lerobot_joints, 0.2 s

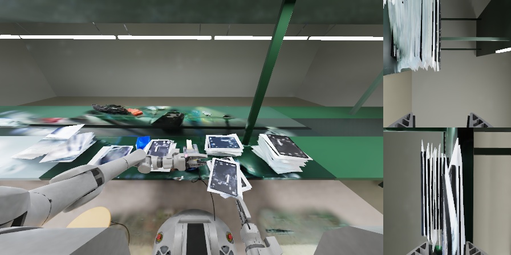R joints -118 3 4 -90 87 -3 46, 193 -239 24, 100 -1 -4, -4 0 -100, 28. L joints 32 36 58 -57 -100 59 -51, 339 -55 188, 8 -100 0, -1 0 100, 44. Base. Camera -119 25 672, 87 0 -50, 0 -100 0
{"right_j1.pos": -117.8, "right_j2.pos": 3.2, "right_j3.pos": 3.8, "right_j4.pos": -89.7, "right_j5.pos": 87.2, "right_j6.pos": -3.3, "right_j7.pos": 45.8, "right_grip.pos": 24, "left_j1.pos": 31.8, "left_j2.pos": 36.3, "left_j3.pos": 57.7, "left_j4.pos": -57.3, "left_j5.pos": -100.0, "left_j6.pos": 59.1, "left_j7.pos": -51.3, "left_grip.pos": 36, "forward.pos": 0.0, "left.pos": 0.0, "turn_left.pos": 0.0}

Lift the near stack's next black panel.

{"right_j1.pos": -116.0, "right_j2.pos": 3.3, "right_j3.pos": 3.8, "right_j4.pos": -89.6, "right_j5.pos": 87.1, "right_j6.pos": -3.3, "right_j7.pos": 44.1, "right_grip.pos": 25, "left_j1.pos": 31.8, "left_j2.pos": 36.3, "left_j3.pos": 57.7, "left_j4.pos": -57.3, "left_j5.pos": -100.0, "left_j6.pos": 59.1, "left_j7.pos": -51.3, "left_grip.pos": 37, "forward.pos": -0.3, "left.pos": 0.2, "turn_left.pos": 0.0}
